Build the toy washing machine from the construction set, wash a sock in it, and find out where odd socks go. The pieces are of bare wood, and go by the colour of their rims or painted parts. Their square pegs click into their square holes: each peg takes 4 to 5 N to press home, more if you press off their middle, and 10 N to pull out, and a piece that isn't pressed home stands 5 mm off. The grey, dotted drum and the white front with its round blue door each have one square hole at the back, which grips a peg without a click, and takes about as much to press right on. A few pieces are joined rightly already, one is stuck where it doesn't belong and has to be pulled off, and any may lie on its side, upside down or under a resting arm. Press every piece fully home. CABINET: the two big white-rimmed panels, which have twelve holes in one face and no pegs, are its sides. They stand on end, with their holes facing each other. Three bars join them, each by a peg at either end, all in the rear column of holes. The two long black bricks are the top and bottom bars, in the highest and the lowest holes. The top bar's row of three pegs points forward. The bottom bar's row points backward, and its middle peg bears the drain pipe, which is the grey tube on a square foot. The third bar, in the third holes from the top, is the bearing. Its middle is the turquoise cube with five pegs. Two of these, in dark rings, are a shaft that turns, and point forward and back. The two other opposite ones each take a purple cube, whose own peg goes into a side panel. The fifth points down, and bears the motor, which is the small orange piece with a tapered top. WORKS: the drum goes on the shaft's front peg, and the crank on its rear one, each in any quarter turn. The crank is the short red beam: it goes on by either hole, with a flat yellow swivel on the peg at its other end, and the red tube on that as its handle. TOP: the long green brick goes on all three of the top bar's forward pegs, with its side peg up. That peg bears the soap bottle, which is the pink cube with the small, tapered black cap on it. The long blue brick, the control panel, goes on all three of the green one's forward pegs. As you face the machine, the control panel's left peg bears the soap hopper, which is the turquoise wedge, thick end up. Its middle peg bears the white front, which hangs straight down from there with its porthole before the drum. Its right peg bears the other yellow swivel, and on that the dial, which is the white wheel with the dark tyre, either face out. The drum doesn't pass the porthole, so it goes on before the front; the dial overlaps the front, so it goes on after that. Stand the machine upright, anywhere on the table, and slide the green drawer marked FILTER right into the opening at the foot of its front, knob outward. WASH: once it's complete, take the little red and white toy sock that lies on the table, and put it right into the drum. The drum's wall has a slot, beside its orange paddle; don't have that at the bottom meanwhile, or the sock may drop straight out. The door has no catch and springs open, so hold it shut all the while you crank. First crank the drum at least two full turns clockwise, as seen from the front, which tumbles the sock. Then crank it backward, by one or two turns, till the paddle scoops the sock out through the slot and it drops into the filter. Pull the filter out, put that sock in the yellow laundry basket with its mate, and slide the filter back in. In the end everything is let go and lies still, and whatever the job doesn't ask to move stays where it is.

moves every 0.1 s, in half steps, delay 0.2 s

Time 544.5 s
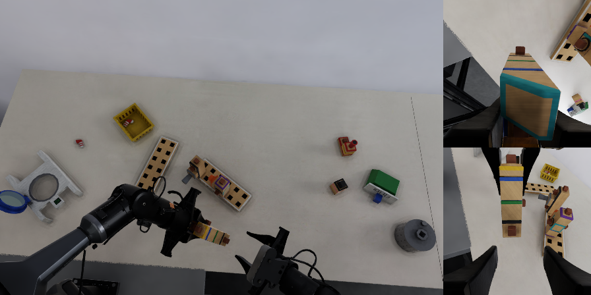C568 R510704269433556549546478586055 L486704278552585491542484589031

R483496505 L510488507504500493490
R490494504 L506490509504500496490
R494496506 L504490510504500496490
R496496507 L506488509504500496490
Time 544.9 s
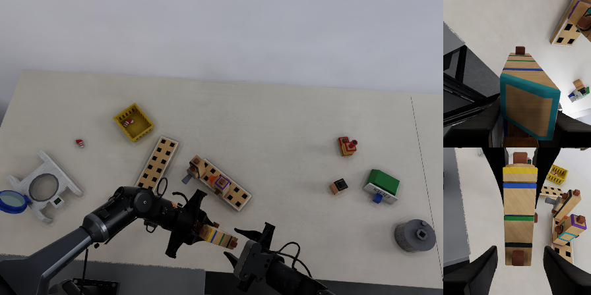C568 R504707271432556547543479588055 L490704277558581489544481588031

R496496507 L504488507504500496490
R496496507 L504488507504500496490
R496496507 L506488509504500496490
R496496507 L506488509504500496490
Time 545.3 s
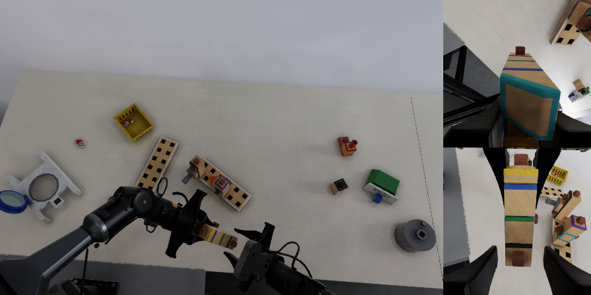C568 R504706271431556547543478588055 L490704277557581489544481588031

R496496507 L504488507504500496490
R497496506 L506488509504500496490
R497494506 L506488509504500496490
R496496504 L504488507504500496490
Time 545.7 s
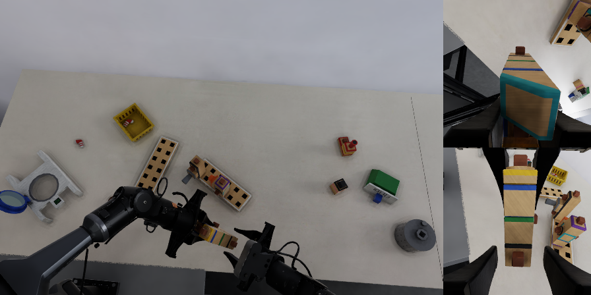C568 R504706271431556547543478588055 L490704277557581489544481588031

R497498506 L506488509504500496490
R497498506 L506488509504500496490
R496498507 L506488509504500496490
R497498506 L504488507504500496490
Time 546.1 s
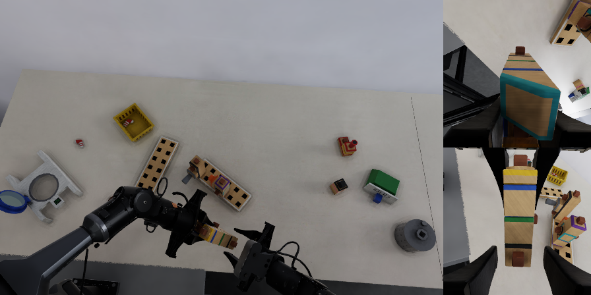C568 R504706271431556547543479588055 L490704277558581489544481588031

R497496506 L506488509504500496490
R496496507 L504488507
R497498506 L504488507
R497498506 L504490507
R494496506 L504488507
R496498507 L504488507
R497498506 L504490507
R491508508500502503500 L504490507
R487518510499502504500 L504490507
R481520512 L504488507
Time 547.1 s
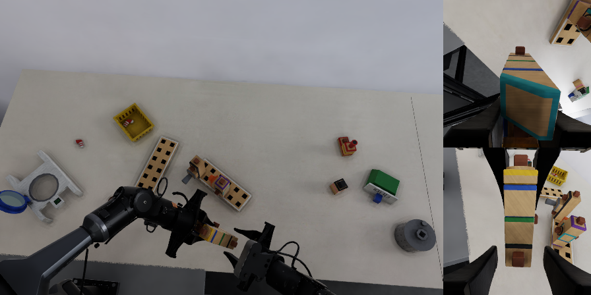C568 R504706271431555547543478588055 L490704277558581489544480588031

R477520511500500503500 L504490507
R477518514 L504490507
R479516512 L503490506
R481510510 L503490506
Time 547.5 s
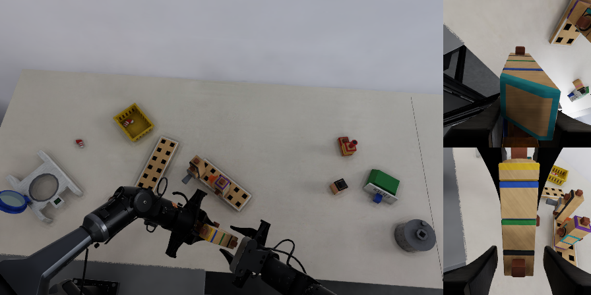C568 R501709273431555547544480588055 L490704277558581489544480587031

R484508510 L503490506
R483506511 L503490506
R480504511 L503490506
R483502511 L503490506
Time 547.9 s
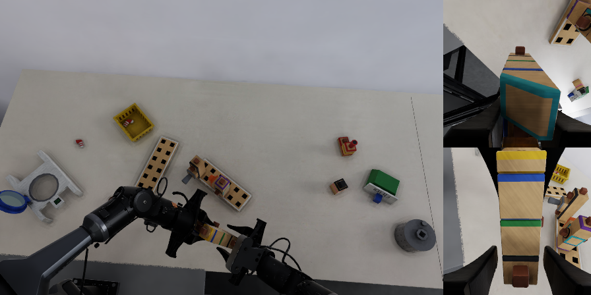C568 R500712274431555547544480588055 L490704277558581489544480587031

R484502510 L504492504
R486502508 L503494503
R487500507 L501494501
R489498505 L501494501
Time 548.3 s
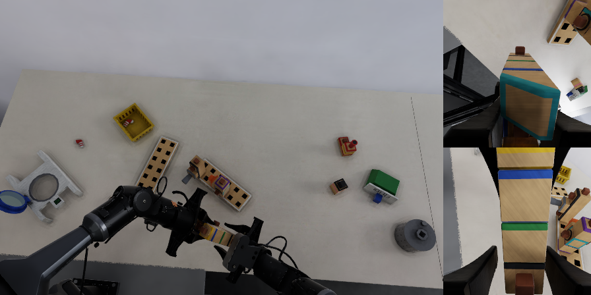C568 R498713275431555547544480588055 L490703278558581490544479587031

R491498506501498501460 L501494501
R493498504501498501460 L501496501
R493498504500500500460 L501496501
R493498501500498500470 L503496503
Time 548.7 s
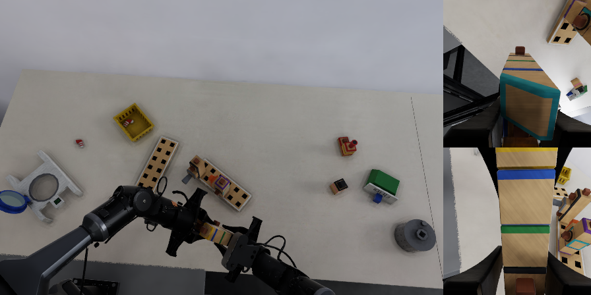C568 R498713276431555547544480588036 L490703278558581490544479587031

R493498501500498500470 L503496503
R493498501500500500470 L503494503
R493498501 L503496503
R493498501 L503496503
R493498501 L503496503
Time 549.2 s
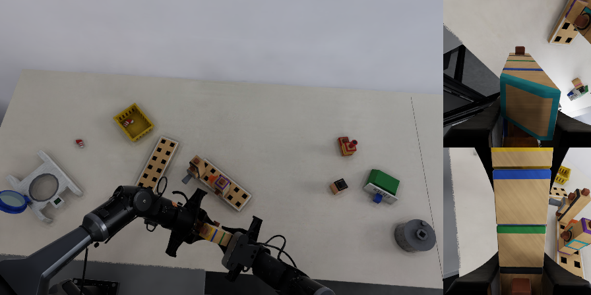C568 R498713276431555547544480587031 L490703278558581489544480587031

R493498501 L503496503
R493498501 L503496503
R493498501 L501496504
R493498501 L501496504
R493498501 L501496501
R493498501 L501496501
R493498501 L501496501
R493498501 L501496504
R493498501 L501496504
R494498500 L501496504
R494498500 L503496503
R494498500 L503496503
R494498500 L501498504
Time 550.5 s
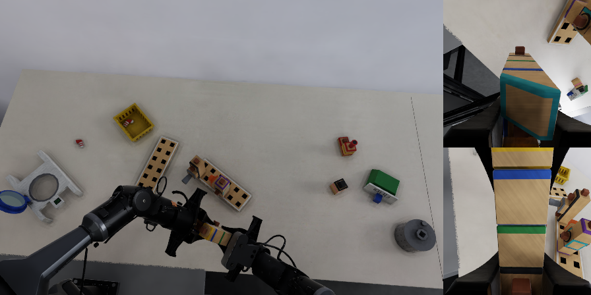C568 R497713276431555548544479587031 L490703278558581490544479587031

R494500500 L501496504
R494500500 L501496504
R494498500 L503496503
R494498500 L503496503
R494498500 L501496504
R494498500 L501498504
R494498500 L501496504
R494500500 L503496503
R494500500 L503498503
R496500499 L503498503
R496498499 L503496503
R496498499 L503496503
L503498503501498499514
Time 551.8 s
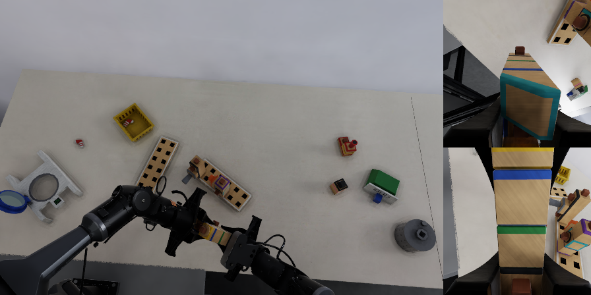C568 R497713276431555548544479587031 L490703278558581490544479587031

L503498503501498499514
L503496503501498499512
hold
hold
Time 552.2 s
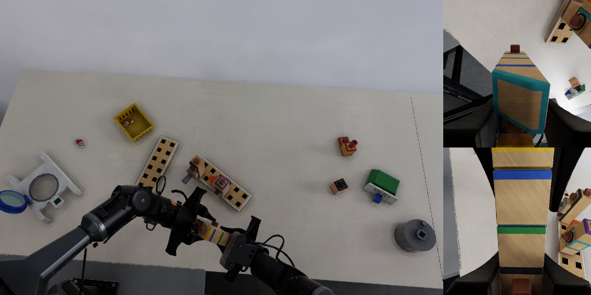C568 R497714276431556547544480588031 L490702279559580491543478587043

hold
hold
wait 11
L489488500
L479474501
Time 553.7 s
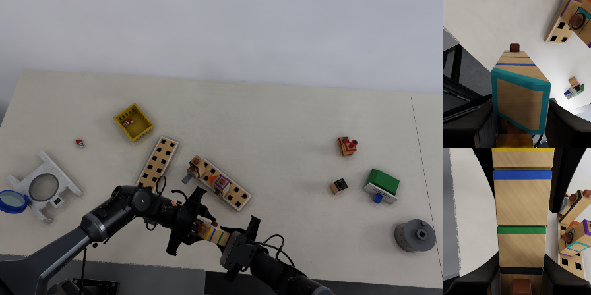C568 R497713276431555547544480588031 L490702279559580491543478588044

L472464502
L466460502
R501504499 L465462504
R501504499 L463462502
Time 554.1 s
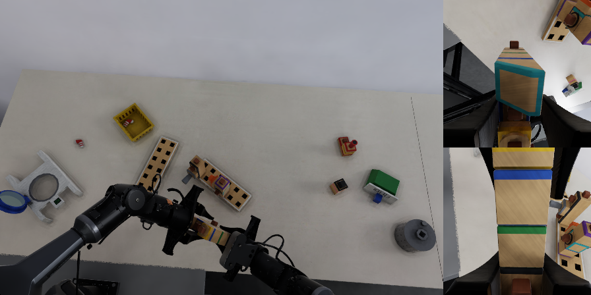C568 R496713276431554547544480588031 L488698279560580492543477588044

R501504499 L463464502
R501504499 L462466501
R501504499 L472480497
R501504499 L482492495
